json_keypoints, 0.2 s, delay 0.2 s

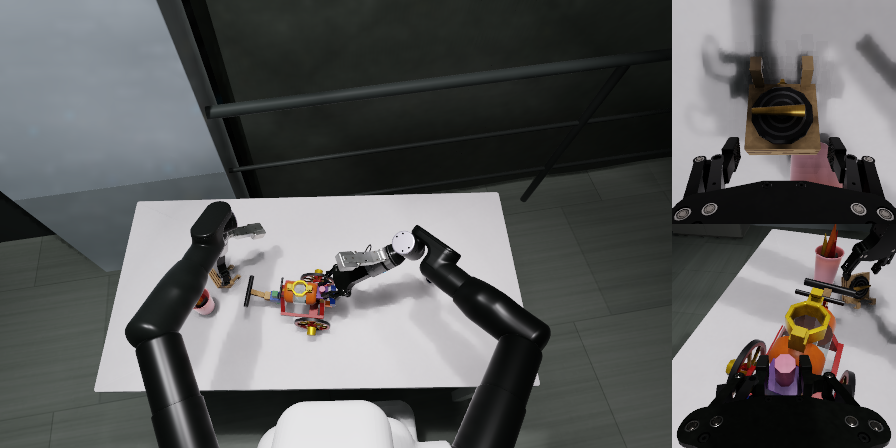R 429 7 169, -20 84 -50, 97 23 0, 24. L 527 319 79, -12 20 -97, -84 -54 0, 66. Camera 50 -2 1277, 46 -3 -89, -6 -100 0
{"right": {"points": [453.1, -94.4, 229.7, 407.6, 1.4, 169.4, 450.9, 11.7, 169.4]}, "left": {"points": [542.3, 295.4, 195.3, 491.2, 296.3, 78.6, 563.8, 342.3, 78.8]}}

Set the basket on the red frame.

{"right": {"points": [452.6, -93.2, 231.8, 406.9, 2.6, 171.5, 450.6, 13.0, 171.7]}, "left": {"points": [539.4, 299.2, 175.2, 487.9, 299.3, 58.4, 561.2, 346.2, 58.6]}}
